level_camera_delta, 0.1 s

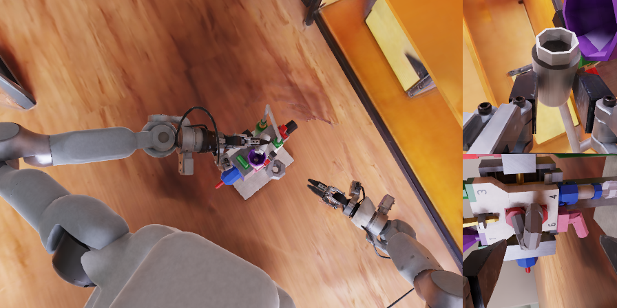R 245 1217 169, -82 17 55, 14 98 -10, 75. L 89 1065 263, 92 39 7, -39 90 17, 24. Camera 1427, 0 98 21, 100 0 0

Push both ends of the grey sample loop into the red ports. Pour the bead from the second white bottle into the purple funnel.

R500500500500500500501 L502496498510504500476
